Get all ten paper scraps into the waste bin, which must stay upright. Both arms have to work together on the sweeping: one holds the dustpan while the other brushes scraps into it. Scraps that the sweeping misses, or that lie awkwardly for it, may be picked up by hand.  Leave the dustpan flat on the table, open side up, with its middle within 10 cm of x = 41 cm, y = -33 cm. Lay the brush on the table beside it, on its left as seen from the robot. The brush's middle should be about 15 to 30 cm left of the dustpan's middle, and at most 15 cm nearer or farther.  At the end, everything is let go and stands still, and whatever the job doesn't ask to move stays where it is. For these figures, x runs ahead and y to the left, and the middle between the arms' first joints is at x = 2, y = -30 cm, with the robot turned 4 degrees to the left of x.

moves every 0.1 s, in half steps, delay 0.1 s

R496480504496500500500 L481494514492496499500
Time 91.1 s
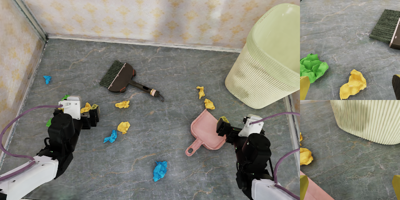C568 R586673306518547586597508476093 L435673323497547588600505501093

R493458507490500503500 L462488528486492495500
R482450520482500504500 L444478543477488494500
R471442537476500506500 L437472552475486490500
R471464531471502509500 L446482541471490491500
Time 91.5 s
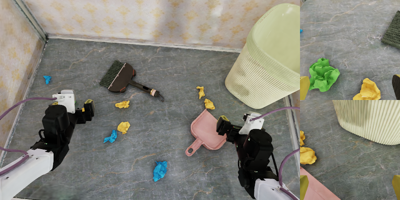C568 R583668310515552584597508478093 L426668330490552585600504509093

R473490517459506510500 L447500533465490489500
R477502508455508508500 L446518529459490488500
R479506510454508506500 L448520527461490488500
R479512510454508506500 L446520527461488486490
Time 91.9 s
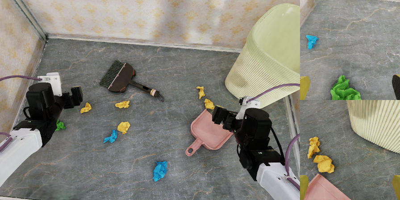C568 R577663315511566574597509478093 L416666338486563576599503516093

R479518508452508506500 L444520527461488486490
R480516506454508506500 L448522527464488485494
R476516506456508506493 L444526525464486485489
R476520504456506506493 L448532523462486485490
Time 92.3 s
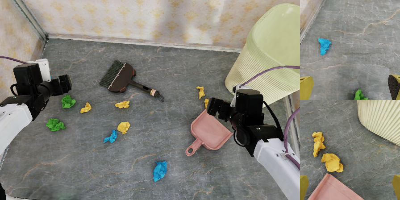C568 R573664319509580560597508475090 L405666345483574565597502523079

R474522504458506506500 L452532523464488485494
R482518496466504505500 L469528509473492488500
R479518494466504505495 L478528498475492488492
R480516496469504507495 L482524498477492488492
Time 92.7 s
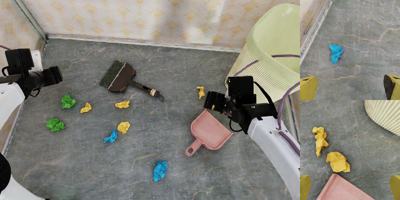C568 R570667321508589546596505473085 L398669350482582555596502529070

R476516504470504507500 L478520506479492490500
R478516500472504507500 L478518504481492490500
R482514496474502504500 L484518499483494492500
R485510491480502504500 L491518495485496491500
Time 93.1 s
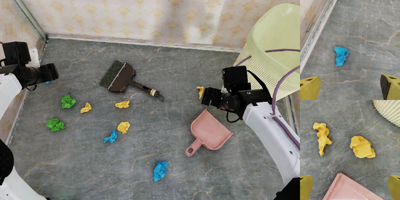C568 R567669324506593536596505472083 L394670353482585549595502532066

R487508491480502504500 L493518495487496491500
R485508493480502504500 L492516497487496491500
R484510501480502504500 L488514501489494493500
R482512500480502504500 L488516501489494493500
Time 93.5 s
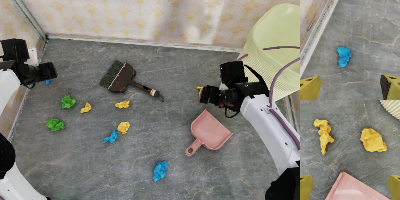C568 R566669325505595530596504472083 L392671354482587546594502533066

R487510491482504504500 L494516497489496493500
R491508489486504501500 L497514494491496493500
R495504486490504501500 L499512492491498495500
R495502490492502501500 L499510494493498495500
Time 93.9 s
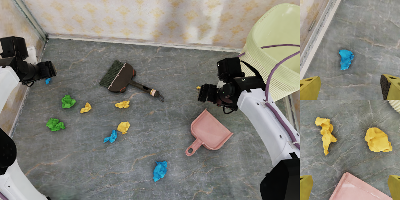C568 R565670325504597526596504472083 L391671354482588544594502534066

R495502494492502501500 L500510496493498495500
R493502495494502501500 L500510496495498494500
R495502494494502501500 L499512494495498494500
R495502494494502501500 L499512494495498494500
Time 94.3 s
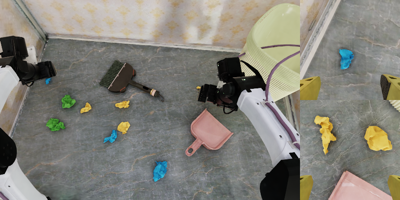C568 R565670325504597525596504472083 L391671354482588544594502534066

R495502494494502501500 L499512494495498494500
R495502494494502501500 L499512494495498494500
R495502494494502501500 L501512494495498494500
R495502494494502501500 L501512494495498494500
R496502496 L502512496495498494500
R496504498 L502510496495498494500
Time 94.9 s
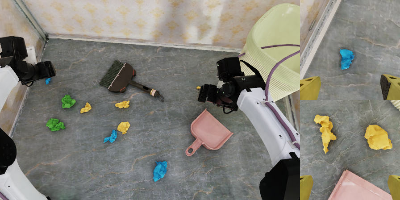C568 R564670325504597524596504471083 L391671354483588544594502534066

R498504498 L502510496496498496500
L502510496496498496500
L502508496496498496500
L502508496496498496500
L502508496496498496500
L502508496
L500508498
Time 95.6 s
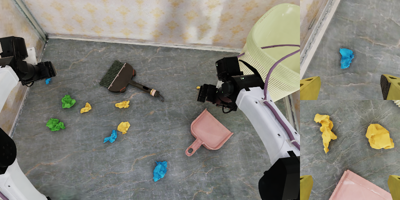C568 R564670325504597523596503471083 L391672354483589543594501534066

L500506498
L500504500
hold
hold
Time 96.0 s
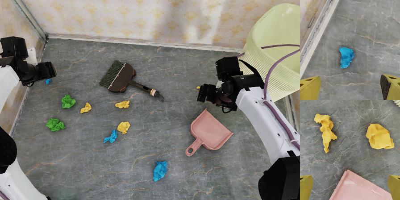C568 R564670325504597523596503471083 L391672354483589543594501534066

R492500519498500500494 L494514505
R482500540498500500494 L489526511496500496500
R472504563496500500492 L482538518494500497500
R468510565492502499495 L478546520492500497500
R476510546490502499500 L483538514492500497500
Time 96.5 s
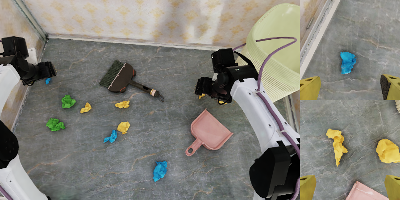C568 R560670336503597524596504471073 L388677356484590541593501536066

R488532523486502497500 L487534515490502497500
R498550504482502498500 L492532521490502497500
R504560502482502496500 L495532516492504499500
R506564499482502496500 L500536500492504499500
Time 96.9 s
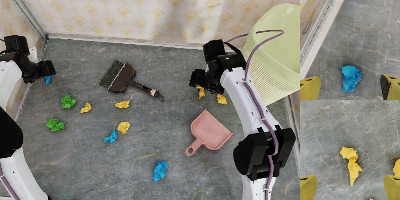C568 R557676342503598520595503470073 L386682361484591539593501536066

R506552497486502497500 L503538488492504499500
R506538497492502497500 L503536490494504499500
R506528497 L503544490496504498500
R506524499 L503550492
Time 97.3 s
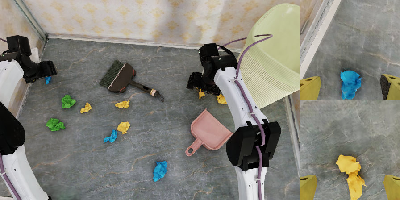C568 R557683342504599515595500470073 L386684360484592537593501536066

R506530499 L502542496
R506540497 L500528502
R506540497 L500524502500504500460
R506534497 L500524500498504500460
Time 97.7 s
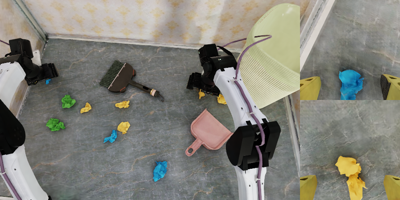C568 R557684342504599514595500470073 L387686360485592537593500536048

R506526499 L500524498498504500460
R506522497 L502524496496504500473
R506522497 L502524496496504500481
R506522495 L502524496496504500481
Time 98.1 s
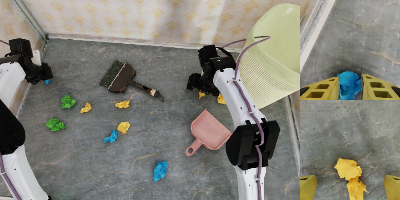C568 R557685342504599515595500470073 L386686360485592537593501536020

R508522495 L502524496496504500481
R506522495496500498460 L513502493
R508522495496500498460 L527480491
R508522495496500498460 L543456488
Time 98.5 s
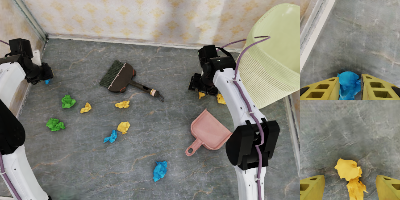C568 R557685342505599515595500470034 L386686360485592537593501536020

R506520495498500498466 L553434483
R506520495498500500475 L567410482
R506522495496500500482 L580396479504506502490
R506522495496500500482 L580388479510506503490
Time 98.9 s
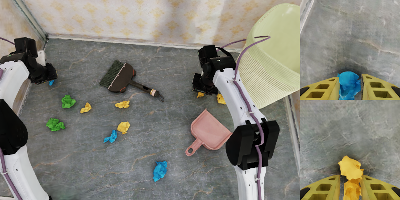C568 R557685342505599515595500470018 L395684358488594533594501533020

R506522495496500498483 L576388475512506503490
R506522495 L554416475508504503490
R506522495 L555438469506504501490
R506520495 L563450460504506502490
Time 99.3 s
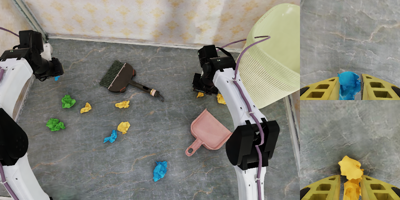C568 R557685342505599515595500470018 L405673357490592538596499529020

R506522495 L576444457506508501490
R504520496 L566436474510508503490
R505506487 L564430480514508503490
R504492480 L564434478514506503490
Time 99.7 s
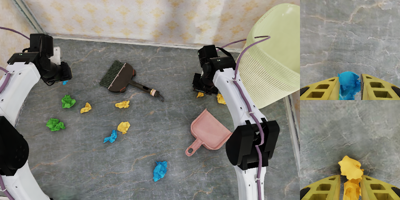C568 R557685342505599515595500470018 L417670351493592538597498522020

R505480471 L571440469514508503490
R505478469 L560442478514506503490
R504454459 L563442482516506505490
R504430453500500500490 L563442484518506504490
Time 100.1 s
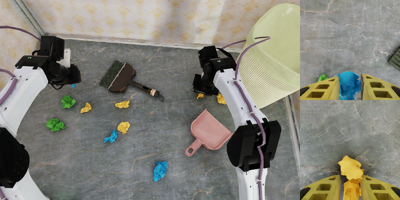C568 R558685340505599513595499470018 L428667347497592539599497516020

R503406447 L572446477518506504490
R502404460506500499490 L561448482518506502490
R503392466514500499490 L561448486520506502490
R504392459514500497490 L559450487520504502490
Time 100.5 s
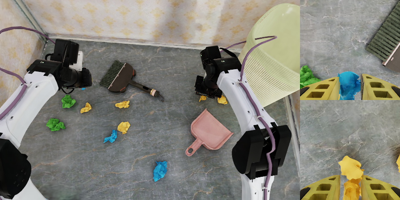C568 R557676335505599513595500470018 L440665342500591541599496509020

R508390453516500495490 L571452481520506502490
R509402467516502495490 L559454485520504502490
R513400467519502492490 L563454484520504500490
R517400466521502490490 L561458486522504500490
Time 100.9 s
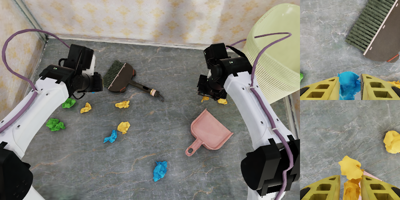C568 R556664330504598519596502471018 L451664338502591542600496503020

R520394460521502488490 L569458484522504500490
R519402470521502490490 L559460487520504500490
R519398468523502490490 L561458488522504500490
R523402462521504488490 L561460486522502500490
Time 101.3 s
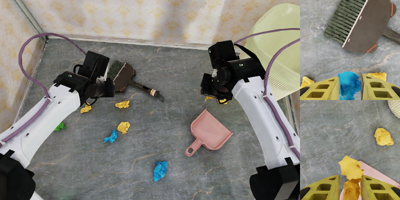C568 R557652326505596527596503471018 L463664334505590544600496497020

R522396456523504488490 L571462481522504498490
R521408464521504488490 L559460487522504498490
R523406462521504488490 L559460488522504496490
R524406460521504488490 L559460488522502498490
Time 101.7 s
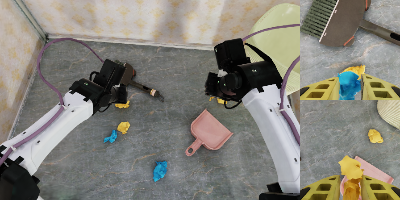C568 R557641322508593535596503471018 L474665330508589546600496491020

R524398456523504488490 L571460485524504496490
R524408460521504488490 L563462488522504496490
R524402460523504488490 L563466488520504496490
R524400460523504488490 L561470490520502496490
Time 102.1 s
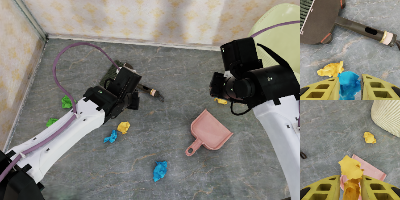C568 R558630318510590542596502472018 L485664326512587549599495485020

R524388458525504488490 L571474487520504498490
R523394466527504489490 L564476492518502496490
R527384465529506491490 L568478494518502496490
R531382463529506489490 L570480498518502496490
